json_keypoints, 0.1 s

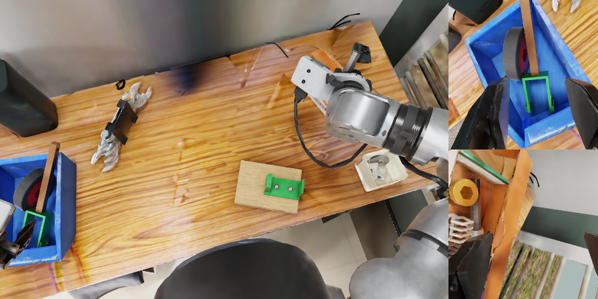R 354 -287 130, 69 -47 -55, 40 -38 83, 77. L 247 305 128, 61 -20 -77, -58 -78 -25, 46. Camera 87 15 698, 30 -8 -95, -27 -96 0
{"right": {"points": [271.5, -230.8, 196.2, 334.8, -268.3, 89.7, 373.9, -305.5, 170.1]}, "left": {"points": [174.6, 329.4, 219.9, 228.1, 279.4, 119.3, 266.4, 330.7, 135.8]}}

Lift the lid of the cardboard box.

{"right": {"points": [276.5, -246.8, 204.0, 339.0, -285.5, 97.5, 373.4, -328.3, 177.3]}, "left": {"points": [174.4, 329.4, 219.8, 228.0, 279.5, 119.2, 266.0, 330.5, 135.7]}}
